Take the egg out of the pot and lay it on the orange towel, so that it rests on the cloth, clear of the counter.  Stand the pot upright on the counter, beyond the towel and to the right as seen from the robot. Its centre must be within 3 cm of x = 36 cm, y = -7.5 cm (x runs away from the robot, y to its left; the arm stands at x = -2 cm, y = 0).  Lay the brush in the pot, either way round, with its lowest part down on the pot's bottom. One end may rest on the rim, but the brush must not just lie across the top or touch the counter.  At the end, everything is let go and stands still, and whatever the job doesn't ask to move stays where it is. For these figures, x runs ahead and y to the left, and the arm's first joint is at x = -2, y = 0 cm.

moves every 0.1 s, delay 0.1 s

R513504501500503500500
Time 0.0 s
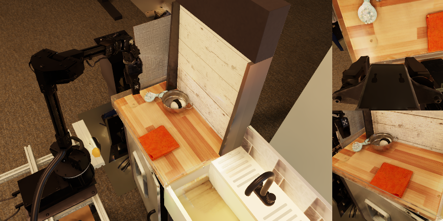C547 R473656423503600494462507592056

R523509503500505500500
R539513505502509501500
R548516506502512502500
R554518505502514503500
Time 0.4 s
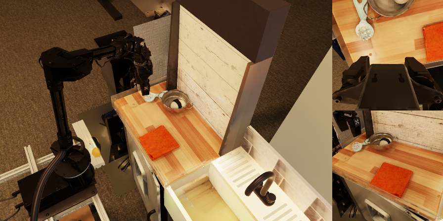C547 R486659425503600496473505596056

R554520505502513503500
R548525504502511502500
R542529503501510502500
R521529501500506502500
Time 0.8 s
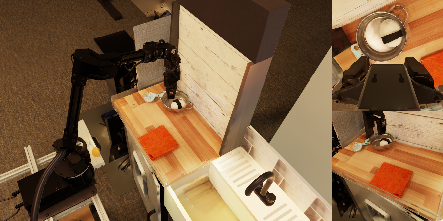C547 R505665427501600500487501599056

R504529499499502502500
R495517500
R494508501
R495503501
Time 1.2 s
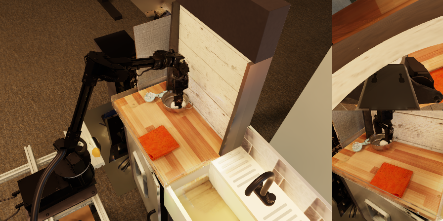C547 R509673426501600500491500600056

R496502502
R496503502
R495502502
R497502501
R498502501
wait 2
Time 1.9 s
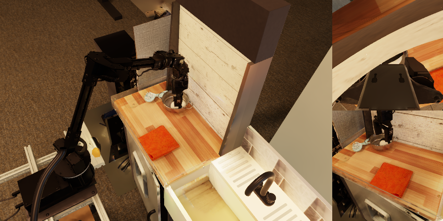C547 R509673426500600500491500600056

hold
hold
R499507503
R499513507501499499500
R500516507
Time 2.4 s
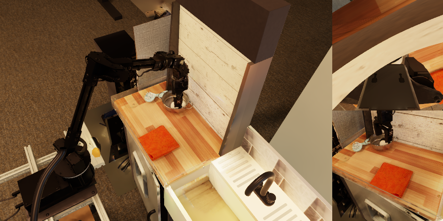C547 R509676427501600501491500600056

R499516508
R501515507
R501514505
R501507504500500500460
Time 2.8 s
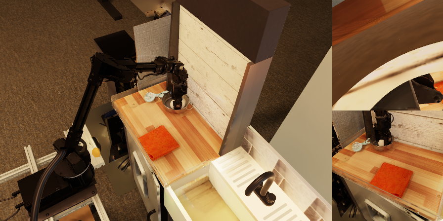C547 R509682429499600499490501599056

R501501503500500500460
R501498503501500500460
R501498502501500499465
R500498501500499499465
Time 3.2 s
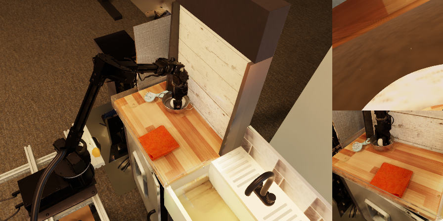C547 R509683429499600500490500599036

R501498501500499499465
R500486501
R500473502501500499490
R502468497
R505465493501502499490
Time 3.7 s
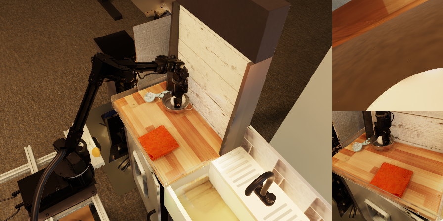C547 R509678429499600500490500600036

R504478494
R503490497
R502497496
R501498496
